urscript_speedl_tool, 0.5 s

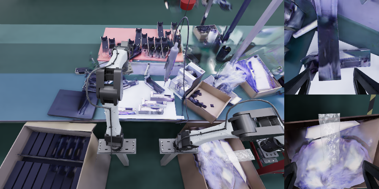R 646 834 178, 12 99 1, 9 0 -100, 98. L -113 725 621, -12 97 23, 93 3 36, 63. Camera 843, 1 84 54, 100 -1 0

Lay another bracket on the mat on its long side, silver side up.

speedl(in_tool([0.000, 0.000, 0.000, 0.00, 0.00, 0.00]), a=5) # right
rq_move(1) # right
speedl(in_tool([0.000, 0.000, 0.002, 0.00, -0.01, 0.00]), a=5) # left
rq_move(88) # left
